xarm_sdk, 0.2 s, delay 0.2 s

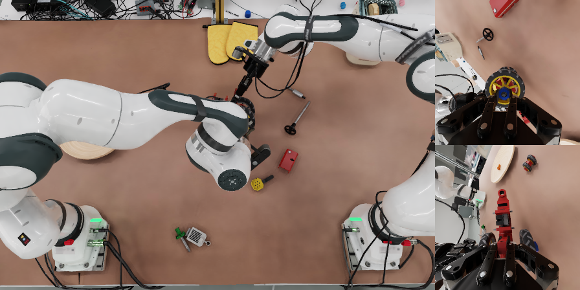R 435 -42 157, -56 50 -66, 68 -17 -71, 17. L 320 -52 179, 72 -11 -68, -45 68 -58, 28. Camera -84 15 1045, 36 1 -93, -1 -100 -1
right.set_servo_cartesian([435.3, -42.4, 157.1, -132.5, -14.2, 60.9])
right.set_gripper_position(166)
left.set_servo_cartesian([320.2, -51.9, 178.9, -139.3, 26.2, -125.9])
left.set_gripper_position(266)

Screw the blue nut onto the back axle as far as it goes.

right.set_servo_cartesian([434.2, -40.5, 157.0, -132.6, -14.2, 61.2])
right.set_gripper_position(0)
left.set_servo_cartesian([318.8, -55.1, 181.1, -141.1, 27.9, -128.2])
left.set_gripper_position(1)
